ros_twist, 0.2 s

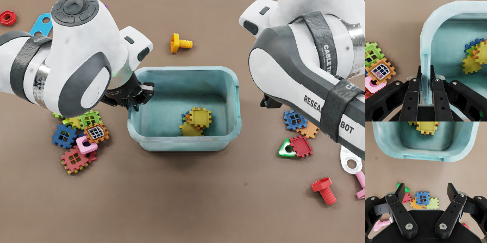R 520 -156 164, -4 5 -100, 99 13 -3, 77. L 489 130 101, 1 -12 -99, 7 -99 12, 14. Camera 150 0 856, 38 2 -93, 6 -100 1

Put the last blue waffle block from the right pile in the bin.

right_twist: {linear: {x: 0.006, y: -0.133, z: 0.004}, angular: {x: 0.07, y: -0.01, z: 0.07}}
right_gripper: {position: 0.077}
left_twist: {linear: {x: 0.000, y: 0.000, z: 0.000}, angular: {x: 0.00, y: 0.00, z: 0.00}}
left_gripper: {position: 0.000}
